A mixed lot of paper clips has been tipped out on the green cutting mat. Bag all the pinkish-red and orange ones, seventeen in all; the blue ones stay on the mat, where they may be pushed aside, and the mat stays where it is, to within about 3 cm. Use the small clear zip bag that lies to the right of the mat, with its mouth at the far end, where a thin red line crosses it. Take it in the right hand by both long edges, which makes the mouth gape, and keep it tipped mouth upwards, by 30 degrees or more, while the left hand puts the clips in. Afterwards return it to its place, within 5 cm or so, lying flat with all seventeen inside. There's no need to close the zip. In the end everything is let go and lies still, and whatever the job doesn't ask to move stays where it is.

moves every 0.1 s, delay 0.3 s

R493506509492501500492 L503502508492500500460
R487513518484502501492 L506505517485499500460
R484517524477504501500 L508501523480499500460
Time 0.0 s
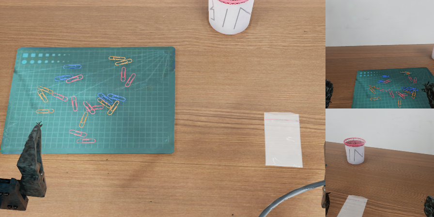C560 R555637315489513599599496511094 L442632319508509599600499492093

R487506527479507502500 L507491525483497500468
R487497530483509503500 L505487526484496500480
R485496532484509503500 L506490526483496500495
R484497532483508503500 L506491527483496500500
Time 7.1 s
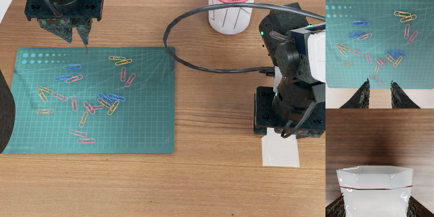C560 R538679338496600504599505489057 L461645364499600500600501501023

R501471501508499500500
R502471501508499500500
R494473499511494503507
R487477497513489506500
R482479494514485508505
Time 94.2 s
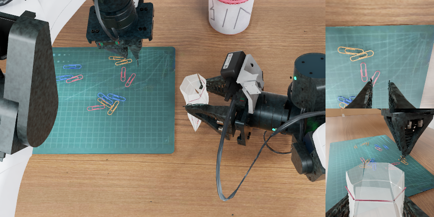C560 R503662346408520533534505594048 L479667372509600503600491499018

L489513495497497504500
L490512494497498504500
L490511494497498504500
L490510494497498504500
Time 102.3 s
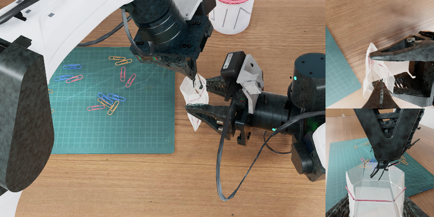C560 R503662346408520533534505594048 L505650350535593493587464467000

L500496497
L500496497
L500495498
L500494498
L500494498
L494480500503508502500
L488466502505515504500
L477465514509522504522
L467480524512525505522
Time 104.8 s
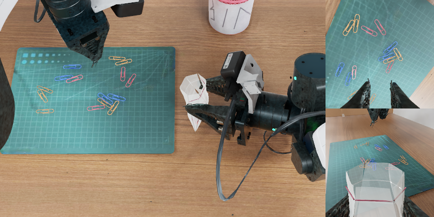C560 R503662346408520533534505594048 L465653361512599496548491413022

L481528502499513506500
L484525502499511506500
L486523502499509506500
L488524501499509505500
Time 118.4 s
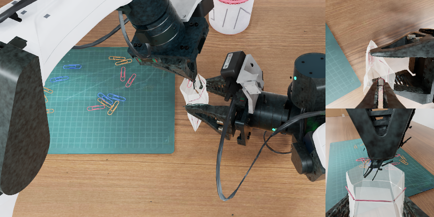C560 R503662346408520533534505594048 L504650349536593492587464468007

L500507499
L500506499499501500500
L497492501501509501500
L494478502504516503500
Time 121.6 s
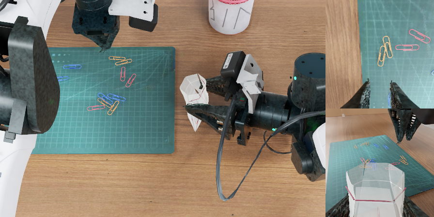C560 R503662346408520533534505594048 L468666376503600501501501400022

L494517500499508504500
L495519500499508504500
L495516497498506503500
L496512497498504503500
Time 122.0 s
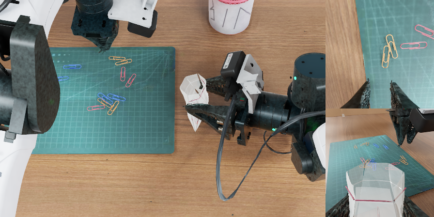C560 R503662346408520533534505594048 L467669378501600503493503400022

L497508497498503502500
L497506498498502502500
L497506499
L498506499
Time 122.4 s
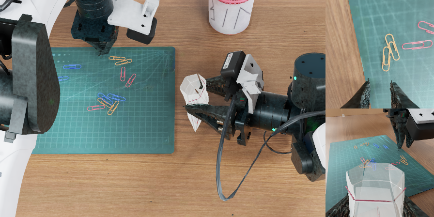C560 R503662346408520533534505594048 L466672377500600502489502401022

L498506501
L498505501
L498504501
L498504501
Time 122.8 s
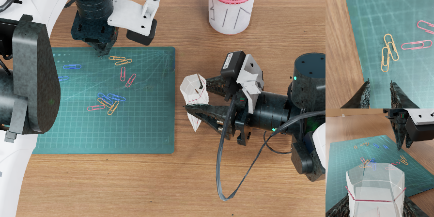C560 R503662346408520533534505594048 L466672377500600502489502401022

L498504501
L498504501
L498504501
L498504501
L498504501
L498504501
L498504501
L498504501
L498504501
L498504501
L498504501
L498504501
L498504501
L498504501
L498504501
L500509499498500500500
L502515497497498499500
L501519496496498499500
L501521494495498500500
L500524493494499500500
L500525492493499500500
L500525492494499500500
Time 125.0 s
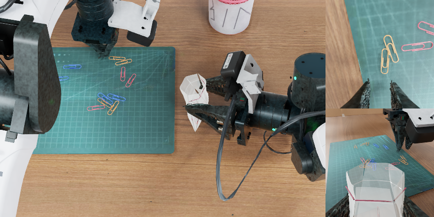C560 R503662346408520533534505594048 L466673377500600501489501401022

L500523493494499500500
L500517494495499500495
L501516495496499500495
L501515496497499500494
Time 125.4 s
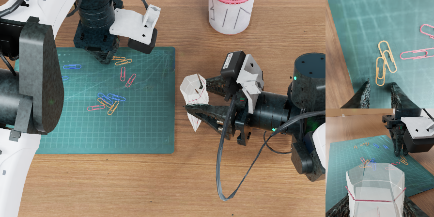C560 R503662346408520533534505594048 L466678376499600497490497401022

L501514497497499500494
L501511498498499499494
L501508499499499499495
L502487504504500499495
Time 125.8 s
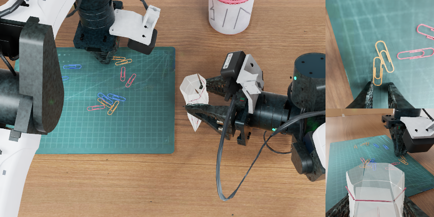C560 R503662346408520533534505594048 L466678375499600496490496401017

L502466509508500498495
L509461502506492496495
L515455495504485494495
L521453491502479492495
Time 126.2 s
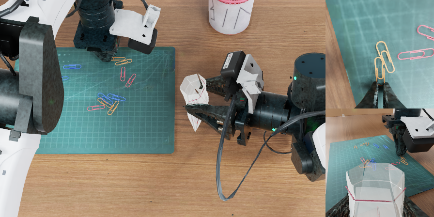C560 R503662346408520533534505594048 L466678376499600496490496401007

L524457486500477491507
L525463483498475491500
L524466481496474491500
L523466481496474491500
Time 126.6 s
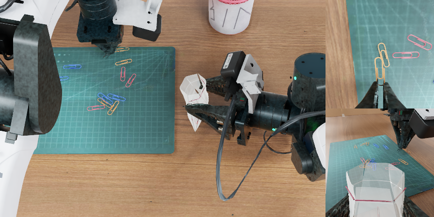C560 R503662346408520533534505594048 L470669374503600498503498400007

L523466481496473491500
L523465480496473491500
L524464480496473490500
L524464480496473490500
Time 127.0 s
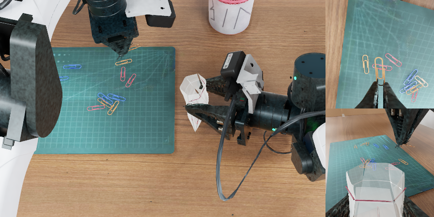C560 R503662346408520533534505594048 L477663369510599495526492404007

L524464480496473490500
L524465481496473490500
L524466481495473490500
L524468481495474490500
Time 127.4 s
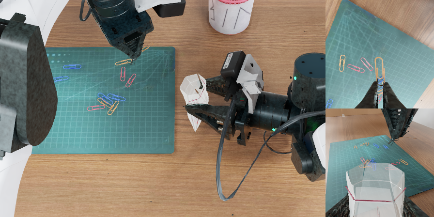C560 R503662346408520533534505594048 L483656363518598492549484414007

L524471480495474491500
L525475478495474491500
L525477477495473491500
L525482476494473491500
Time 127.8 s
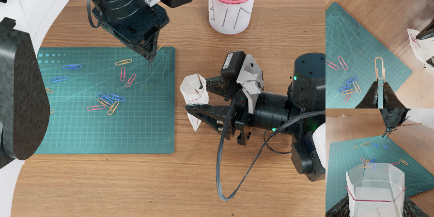C560 R503662346408520533534505594048 L489650358525596492565477428007

L522486477494475491500
L516489482495480493500
L511495486495486496500
L508498490496491498500
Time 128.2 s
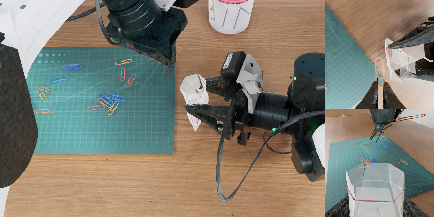C560 R503662346408520533534505594048 L497646351534594496580468450007

L507499491497495499500
L506499492498497500500
L506499494
L505501495499499500500
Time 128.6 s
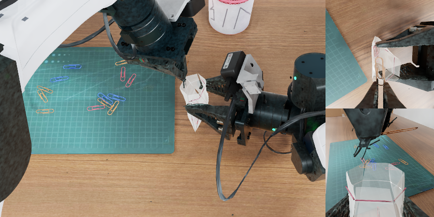C560 R503662346408520533534505594048 L501647348537593495586464463007

L504502495498499501500
L504503495
L503503496
L501503497
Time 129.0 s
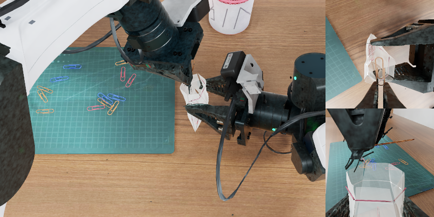C560 R503662346408520533534505594048 L502648346537593494586464465007

L500503498
L499503498
L499503498
L499502499
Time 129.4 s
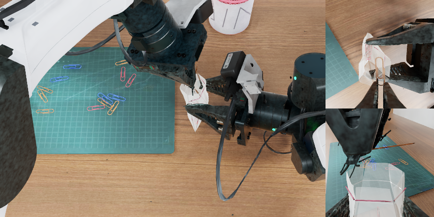C560 R503662346408520533534505594048 L503648345537593493586463466007

hold
hold
hold
hold
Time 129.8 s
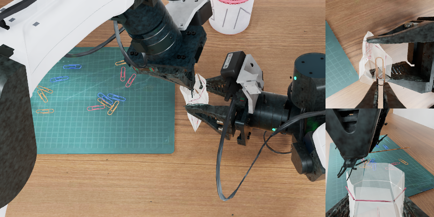C560 R503662346408520533534505594048 L503649345536593492587463466007

hold
L499508498498501502500
L498516496496502503500
L498517497495502503500
L498517497495502502500
L498512498497502502514
L498508499498502501507
L498507499
L497507500
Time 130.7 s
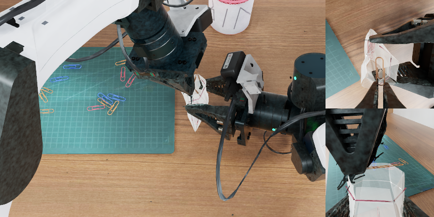C560 R503662346408520533534505594048 L503652344535593490587464467010

L493492503501507504500
L488478507503513507500
L482477523507518507508
L478481538511520505508
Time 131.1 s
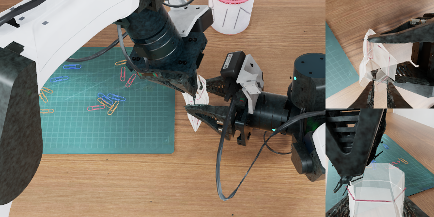C560 R503662346408520533534505594048 L503652343534593488587464467015

L480493531508516504500
L473506532507514505500
L471511532507515505500
L470513533507515505500
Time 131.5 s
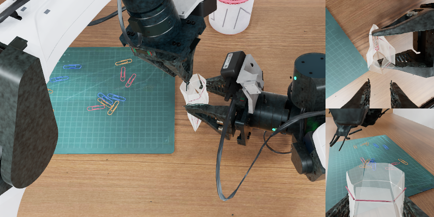C560 R503662346408520533534505594048 L500645347526596487583471453022

L467516534506515506500
L466517534507516506500
L467517533507516505500
L466519531507516506500
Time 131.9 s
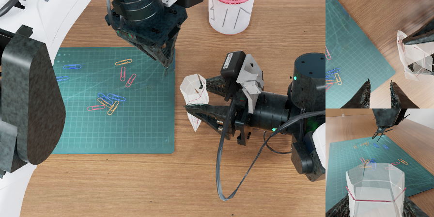C560 R503662346408520533534505594048 L493649355520597489578477441022

L466520532507517506500
L470519528506516506500
L475524524505516507500
L480525520505516507500
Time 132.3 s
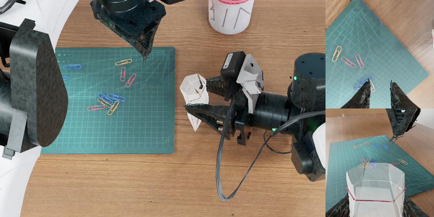C560 R503662346408520533534505594048 L484655365514599492569485430022

L484525518505515506500
L487517513503511504500
L488517507501509504500
L490519505500507504500
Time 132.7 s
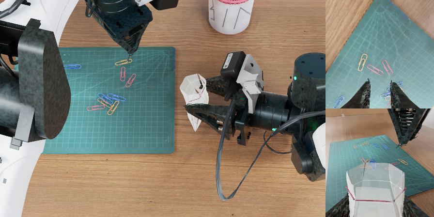C560 R503662346408520533534505594048 L479662372507600497559493419022

L491520505500506504500
L491521502499506504500
L492521501498506504500
L493520500498505503500
